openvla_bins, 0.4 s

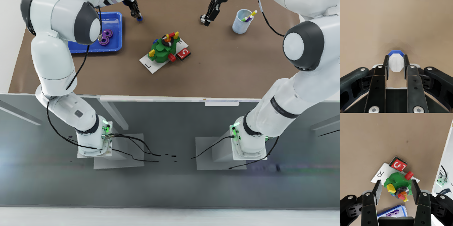R 175 -438 994, -35 53 77, -13 79 -60, 55. L -177 -554 1187, 25 24 94, 12 95 -28, 24. Camera 1001, 1 -31 -95

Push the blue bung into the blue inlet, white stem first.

112 132 124 138 97 118 166 146 151 101 143 137 161 0
